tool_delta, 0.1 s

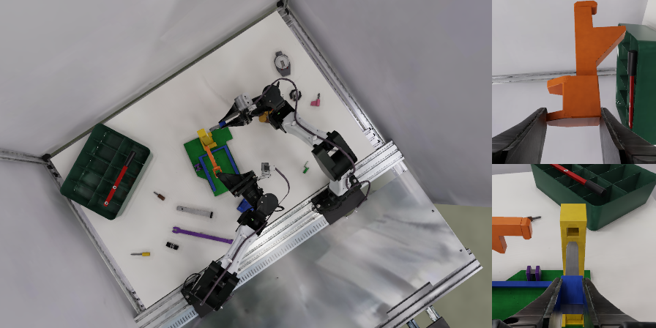R -78 1206 230, -91 -1 -42, -42 0 91, 16. L -78 1205 55, -65 6 76, 2 100 -6, 38. Camera 1425, 0 100 8, 100 0 0

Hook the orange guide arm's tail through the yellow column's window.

R500500500500500500485 L508493510501503498462
